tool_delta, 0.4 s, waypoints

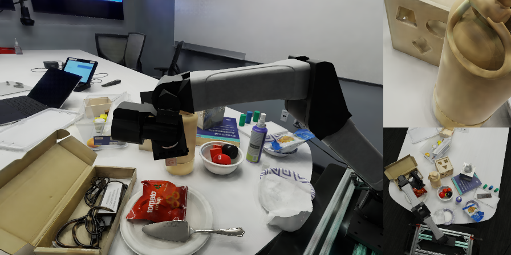R -36 306 456, -6 55 83, 98 -14 17, 27. Camera 429, 3 44 90, 100 -7 0

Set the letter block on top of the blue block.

R510537482498498498489
